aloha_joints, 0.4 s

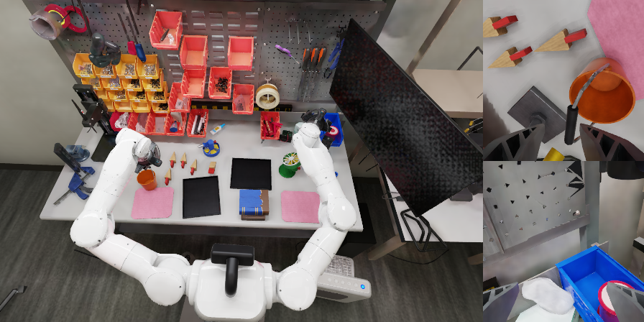R joints 9 -54 7 -60 115 23 -58, 756 -356 281, 82 -38 -42, -46 -88 -11, 66. L joints -44 -27 29 -81 -3 -7 -89, 492 434 198, 28 17 -94, -91 37 -20, 26. Camera -113 -34 1198, 54 3 -84, 7 -100 1
[-0.776, -0.463, 0.514, -1.414, -0.058, -0.130, -1.556, 0.33, 0.163, -0.942, 0.121, -1.045, 1.999, 0.408, -1.016, 0.84]

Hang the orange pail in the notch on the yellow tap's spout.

[-0.846, -0.631, 0.715, -1.356, -0.119, -0.208, -1.561, 0.32, 0.163, -0.942, 0.121, -1.045, 1.999, 0.408, -1.016, 0.84]
